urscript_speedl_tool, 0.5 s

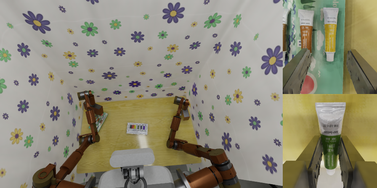R 363 1204 402, 16 99 1, -10 1 100, 12. L -422 1192 387, -11 94 -31, -93 1 38, 30. Camera 1255, -1 89 45, 100 1 0

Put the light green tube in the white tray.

speedl(in_tool([0.132, 0.032, -0.029, -0.11, -0.03, -0.51]), a=5) # right
rq_move(235) # right
speedl(in_tool([0.000, 0.000, 0.000, 0.00, 0.00, 0.00]), a=5) # left
rq_move(162) # left
